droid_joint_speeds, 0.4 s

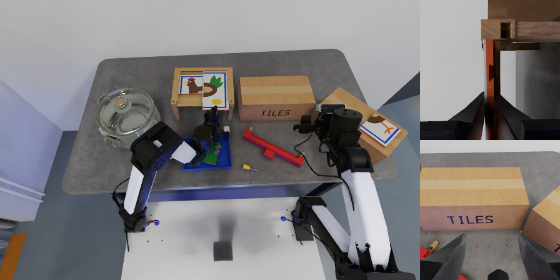R joints -3 42 49 -36 0 1, 278 -316 260, 85 -5 -53, -6 -100 0, 50. L joints -45 123 50 76 -27 92, 426 -2 125, 95 -30 0, -1 -1 -100, 8. Camera -117 22 862, 47 0 -88, -3 -100 -2

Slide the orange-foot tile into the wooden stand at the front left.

[0.00, 0.00, 0.00, 0.00, 0.00, 0.00, 0.43, 0.01, 0.01, 0.01, -0.01, 0.01, 0.00, 1.00]
